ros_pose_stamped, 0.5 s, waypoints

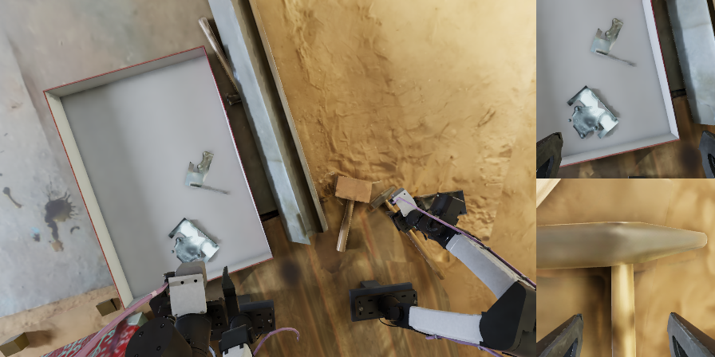R 276 -340 39, 15 8 -99, 52 -85 1, 55. L 269 276 412, 44 -2 -90, 2 -100 3, 90. Camera 475 166 904, -6 -7 -100, -9 -99 8
right_pose: {position: {x: 0.2759, y: -0.3403, z: 0.0391}, orientation: {x: -0.959, y: -0.270, z: -0.084, w: 0.016}}
right_gripper: {position: 0.0548}
left_pose: {position: {x: 0.2693, y: 0.2756, z: 0.4123}, orientation: {x: 0.974, y: 0.015, z: 0.227, w: 0.013}}
left_gripper: {position: 0.0896}

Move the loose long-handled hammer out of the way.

right_pose: {position: {x: 0.2739, y: -0.3401, z: 0.0171}, orientation: {x: -0.958, y: -0.273, z: -0.081, w: 0.019}}
right_gripper: {position: 0.0556}
left_pose: {position: {x: 0.2692, y: 0.2756, z: 0.4123}, orientation: {x: 0.974, y: 0.015, z: 0.227, w: 0.013}}
